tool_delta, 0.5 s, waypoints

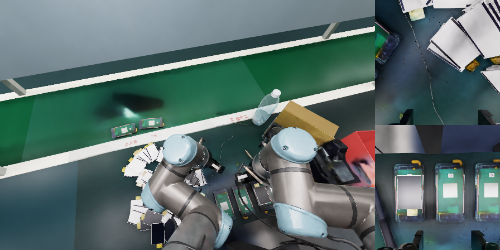R 215 625 138, 0 100 0, -97 0 -24, 60. L 89 663 219, 36 91 21, -77 16 61, 78. Camera 735, 0 87 50, 100 0 0

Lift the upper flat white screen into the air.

R500500500500500500499 L566497523495550569501
